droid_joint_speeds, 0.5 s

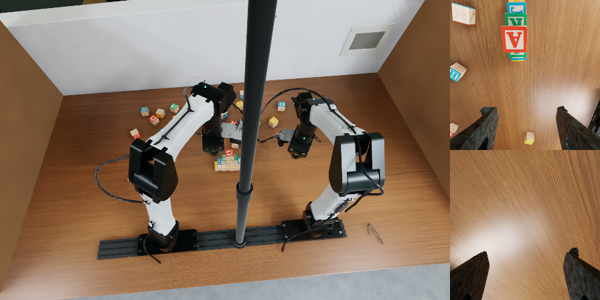R joints 1 92 65 -63 0 -59, 271 -243 114, -1 0 -100, 87 -50 -1, 56. L joints -35 103 97 -86 0 57, 268 65 196, -3 2 -100, -100 2 3, 55. Camera -172 47 920, 51 -2 -86, -8 -100 -2

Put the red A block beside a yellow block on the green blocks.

[0.00, 0.00, 0.00, 0.00, 0.00, 0.00, 0.45, 0.00, 0.01, 0.01, -0.02, 0.00, -0.01, 0.44]
